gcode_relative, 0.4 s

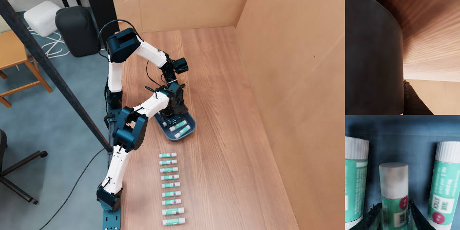R 282 128 21, 11 3 -99, 45 -89 3, 22. L 342 208 58, 28 -70 -66, 87 47 -13, 4. Camera 242 -423 1034, 5 50 -87, 99 -10 -1

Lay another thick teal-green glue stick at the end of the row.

T1 G91 G1 X-5.5 Y-38.0 Z51.3 A-0.8 B0.5 C-1.1 S16.6
T2 G91 G1 X0.0 Y0.0 Z0.0 A0.0 B0.0 C0.0 S0.0
